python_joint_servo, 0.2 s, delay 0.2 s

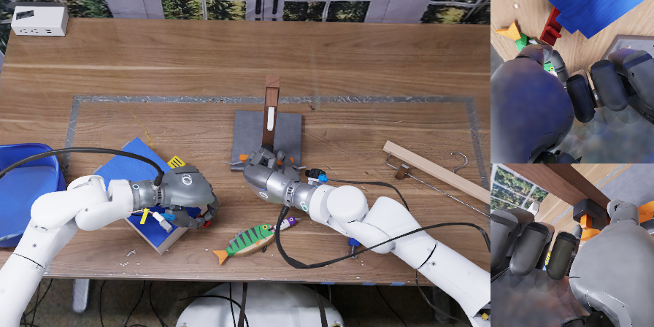R joints -31 -46 -48 -121 -135 34 -5, 550 -6 117, 97 -3 -26, -3 -100 0, 47, tips -75 -134 228, -76 -193 230, -35 -148 128, -15 -150 123, 1 -156 118. L joints 44 60 25 -102 28 -45 -26, 403 131 90, -12 -12 -98, 71 -70 0, 0, tips -49 166 213, -50 171 214, -27 155 120, -5 155 118, 13 161 109. Camera 53 51 1195, 40 -1 -92, -1 -100 0
right.servo_j([-0.548, -0.802, -0.834, -2.113, -2.352, 0.601, -0.083])
right.gripper.move(0.047)
right.move_thumb(-0.075, -0.134, 0.228)
right.move_index(-0.076, -0.193, 0.230)
right.move_middle(-0.035, -0.148, 0.128)
right.move_ring(-0.015, -0.150, 0.123)
right.move_little(0.001, -0.156, 0.118)
left.servo_j([0.765, 1.049, 0.442, -1.776, 0.497, -0.784, -0.451])
left.gripper.move(0.000)
left.move_thumb(-0.049, 0.166, 0.213)
left.move_index(-0.050, 0.171, 0.214)
left.move_middle(-0.027, 0.155, 0.120)
left.move_ring(-0.005, 0.155, 0.118)
left.move_little(0.013, 0.161, 0.109)

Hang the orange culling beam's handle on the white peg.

right.servo_j([-0.546, -0.800, -0.834, -2.110, -2.353, 0.601, -0.085])
right.gripper.move(0.002)
right.move_thumb(-0.070, -0.145, 0.225)
right.move_index(-0.070, -0.180, 0.228)
left.servo_j([0.767, 1.065, 0.431, -1.803, 0.471, -0.770, -0.467])
